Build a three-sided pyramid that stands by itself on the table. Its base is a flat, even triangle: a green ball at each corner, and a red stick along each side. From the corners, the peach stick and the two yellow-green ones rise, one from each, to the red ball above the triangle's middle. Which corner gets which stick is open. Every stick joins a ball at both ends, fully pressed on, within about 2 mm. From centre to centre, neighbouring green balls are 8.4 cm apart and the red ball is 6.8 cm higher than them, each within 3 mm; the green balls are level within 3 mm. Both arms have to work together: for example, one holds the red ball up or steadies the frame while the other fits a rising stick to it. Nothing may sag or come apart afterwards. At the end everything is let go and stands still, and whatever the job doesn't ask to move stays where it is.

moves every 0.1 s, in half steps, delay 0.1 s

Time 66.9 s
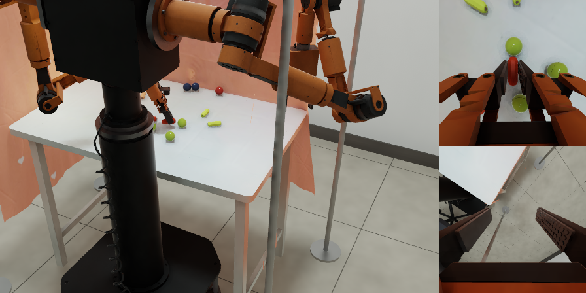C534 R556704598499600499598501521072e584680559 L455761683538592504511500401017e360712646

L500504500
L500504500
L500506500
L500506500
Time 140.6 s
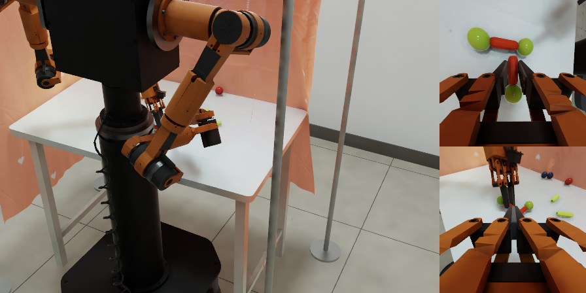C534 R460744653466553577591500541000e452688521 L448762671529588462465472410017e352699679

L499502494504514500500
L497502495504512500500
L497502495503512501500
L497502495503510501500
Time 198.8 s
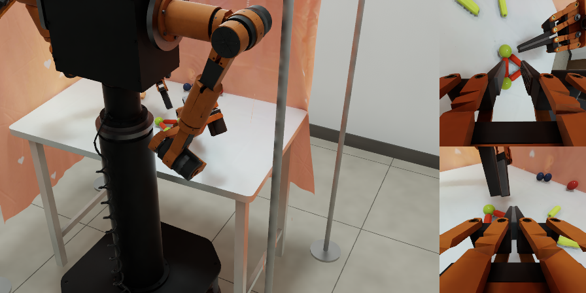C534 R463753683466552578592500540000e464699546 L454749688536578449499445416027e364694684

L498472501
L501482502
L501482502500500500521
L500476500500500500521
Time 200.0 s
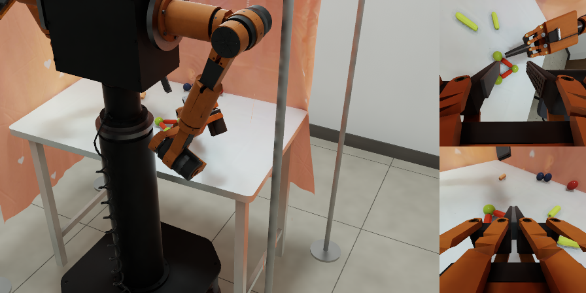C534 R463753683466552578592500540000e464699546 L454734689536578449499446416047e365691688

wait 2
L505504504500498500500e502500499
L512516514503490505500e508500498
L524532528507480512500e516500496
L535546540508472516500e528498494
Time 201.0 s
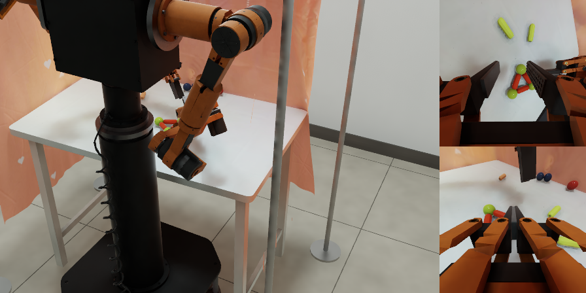C534 R463753683466552578592500540000e464699546 L466751706534590473541460418047e375690685

L552554586527456517500e554490487
L554542589532458513500e556488486
L556528588536462508500e554488483
L557512583536466504500e554488483
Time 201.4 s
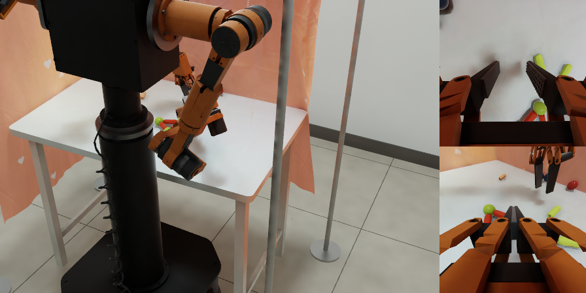C534 R463753683466552578592500540000e464699546 L476761725528596505569483430047e386688683

L561496576536470499500e551486482
L561484568534476496500e546486485
L559476557530484493500e542486485
L557472544528488492500e535488486
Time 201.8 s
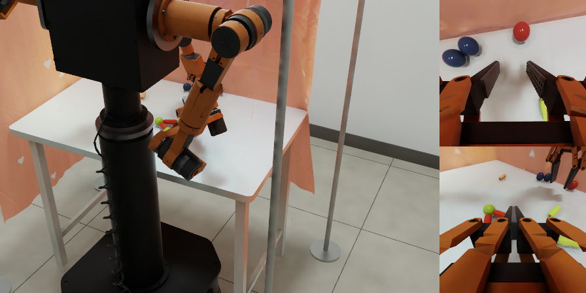C534 R463753683466552578592500540000e464699546 L489759740527590533582497442047e395685679

L551472532523492492500e527490488
L538478521517496493500e520492491
L522486511509498495500e511496494
L509494504e504498498
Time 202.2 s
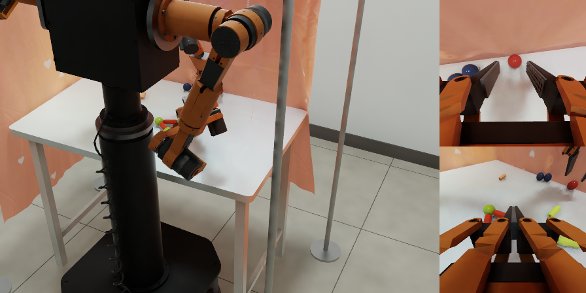C534 R463753683466552578592500540000e464699546 L496754744529584545584500446047e400684677

hold
hold
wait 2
L501508502e504498498
L507524510e513490500
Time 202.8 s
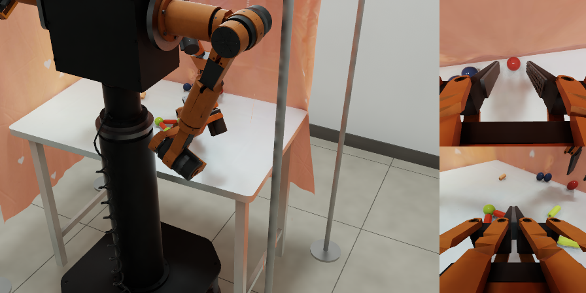C534 R463753683466552578592500540000e464699546 L497755745530584545584500446047e402683677

L515538515e523480501
L515544515e528476501
L511540512e525478500
L505526509e518484500
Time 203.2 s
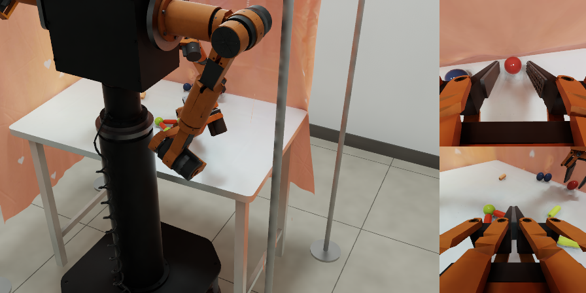C534 R463753683466552578592500540000e464699546 L499764748529584545584500446047e405680677

L504508503e507494501
hold
hold
hold
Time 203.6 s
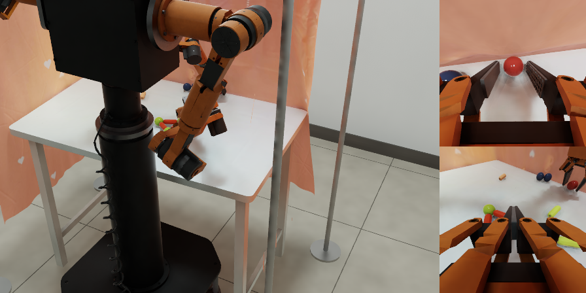C534 R463753683466552578592500540000e464699546 L499765748529584546584500446047e407678677

hold
L500500500500500500495
L500500500500500500495
L500500500500500500495
L500500500500500500492
L500500500500500500492
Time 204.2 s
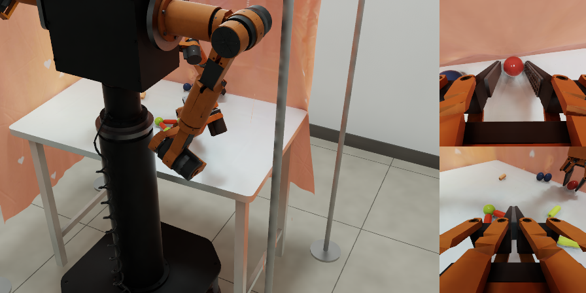C534 R463753683466552578592500540000e464699546 L499765748529584546584500446040e407678677

L500500500500500500492
L500500500500500500492
L500500500500500500495
L500500500500500500495
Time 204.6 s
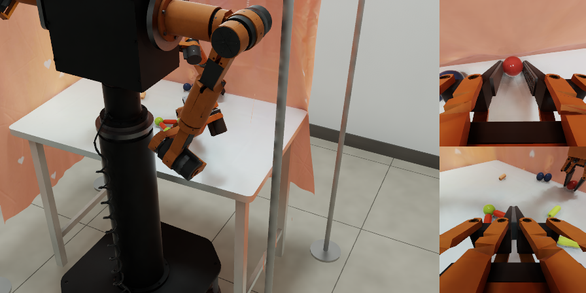C534 R463753683466552578592500540000e464699546 L499765748529584546584500446034e406679677

L496488497500500500506
L494478494
L494474492
L492478493
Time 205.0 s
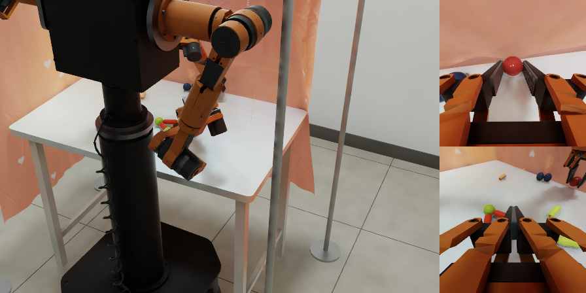C534 R463753683466552578592500540000e464699546 L499760748530584546584500446034e404680678

L494478492e478500523
L494476492e478496527
L491474496
L495476496
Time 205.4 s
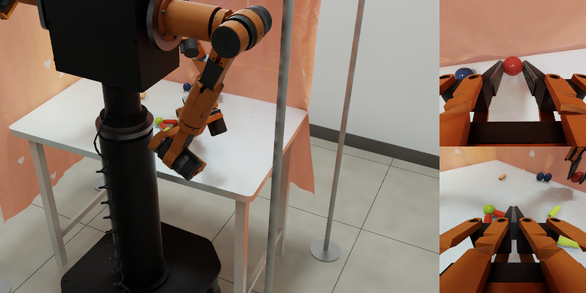C534 R463753683466552578592500540000e464699546 L498755746530584546584500446034e401681681

L498476496
L499474498
L500472500
L499472503
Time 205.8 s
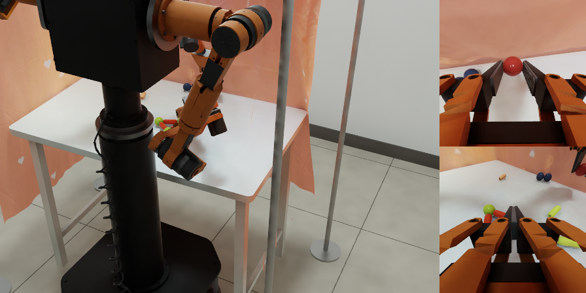C534 R463753683466552578592500540000e464699546 L498750745530584546584500446034e400681682

L501482502
L500494500
Le498494508
Le498494508
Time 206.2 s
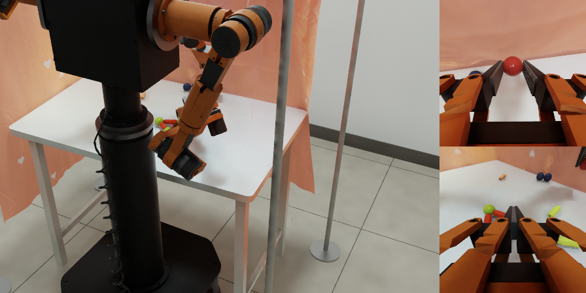C534 R463753683466552578592500540000e464699546 L498748745530584546584500446034e400680683

hold
hold
hold
L497502499e498500501
L492506498499504503500e494504501
